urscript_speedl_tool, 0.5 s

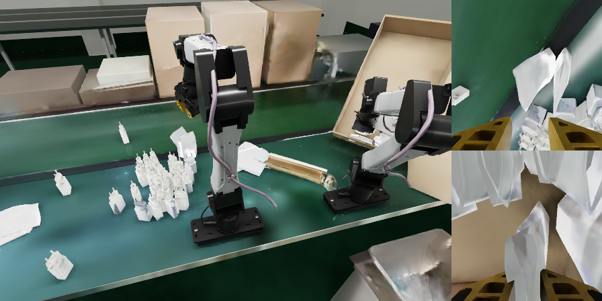R 527 498 744, 43 68 60, -41 73 -54, 13. L -126 414 693, -22 94 24, 70 33 -64, 25. Camera 613, 0 65 76, 100 0 0

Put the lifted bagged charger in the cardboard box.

speedl(in_tool([0.001, 0.000, 0.000, -0.01, 0.00, 0.00]), a=5) # right
rq_move(255) # right
speedl(in_tool([-0.022, 0.001, 0.009, -0.01, 0.00, 0.01]), a=5) # left
rq_move(190) # left
